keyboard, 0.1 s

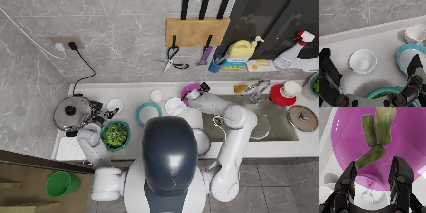R 245 1070 579, 17 85 50, 62 30 -72, 60. L -337 941 453, 26 28 92, 96 -2 -26, 121. Camera 1401, -1 90 43, 100 1 0

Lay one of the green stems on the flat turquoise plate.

R> d9 f3 w2 i2 l2 x1
